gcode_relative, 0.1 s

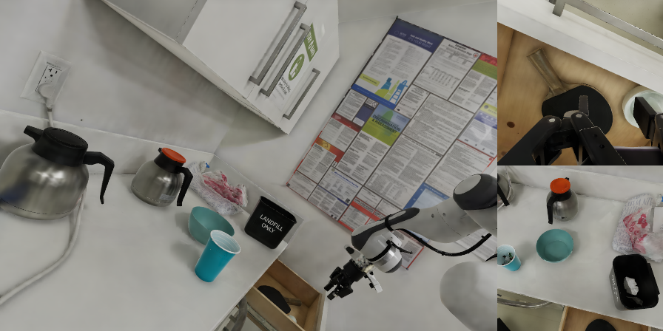R 415 -469 14, 16 9 -98, -76 64 -7, 48. Camera 62 665 425, 70 -70 -14, -54 -65 53

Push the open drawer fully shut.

G91 G1 X-16.4 Y-0.4 Z-5.7 A2.1 B-1.5 C-2.5 S47.4
